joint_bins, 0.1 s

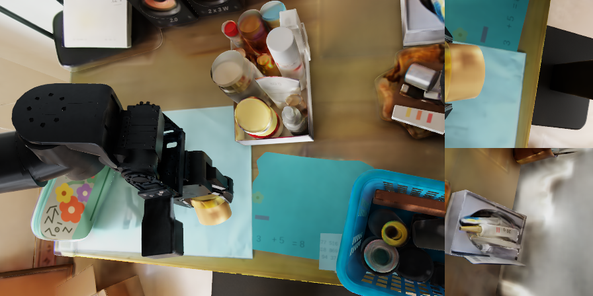R joints 10 -10 -15 -115 7 46 36, 468 -331 163, 80 23 -56, 28 -96 0, 107. L joints -61 33 -101 -97 -16 -14 -71, 270 61 88, -32 -5 -95, -17 99 1, 63. Camera 290 -186 691, 10 35 -93, 4 -94 -35

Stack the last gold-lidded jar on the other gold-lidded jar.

128 128 128 128 128 128 128 255 126 127 127 116 115 141 124 52
